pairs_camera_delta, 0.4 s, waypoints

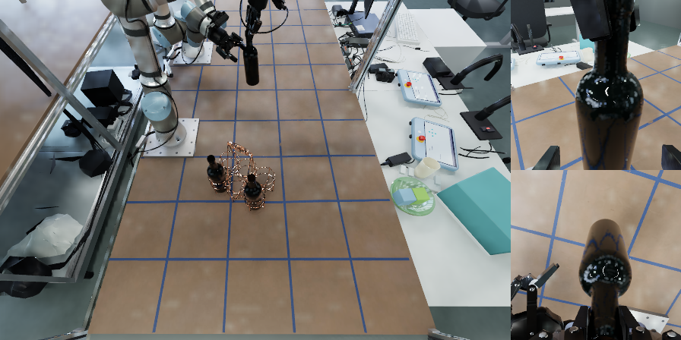R -28 -573 905, -28 53 80, 27 84 -47, 31. L -62 -540 1004, 79 60 14, -50 76 -42, 88. Camera 896, -1 -49 -87

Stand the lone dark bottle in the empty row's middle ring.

R: position x=+55 y=+129 z=-71 rotation rx=+2.4 ry=-4.4 rz=-16.9 grip=-31 | L: position x=-3 y=-4 z=-5 rotation rx=+0.1 ry=-0.1 rz=+0.0
